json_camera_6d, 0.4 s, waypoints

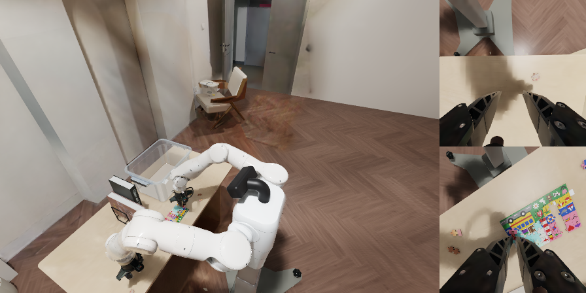R -237 380 1351, 0 79 61, -86 31 -41, 13. L -409 604 1012, 0 79 61, -47 54 -70, 39. Camera 1169, 0 -79 -61
{"right": {"position": [-0.237, 0.380, 1.351], "rotation": [0.515, 0.523, -0.679, -0.857, 0.314, -0.408], "gripper": 0.013}, "left": {"position": [-0.409, 0.604, 1.012], "rotation": [0.881, 0.290, -0.373, -0.472, 0.538, -0.698], "gripper": 0.039}}

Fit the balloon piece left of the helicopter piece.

{"right": {"position": [-0.289, 0.402, 1.330], "rotation": [0.676, 0.464, -0.572, -0.736, 0.404, -0.543], "gripper": 0.010}, "left": {"position": [-0.409, 0.604, 1.012], "rotation": [0.881, 0.290, -0.373, -0.472, 0.538, -0.698], "gripper": 0.040}}
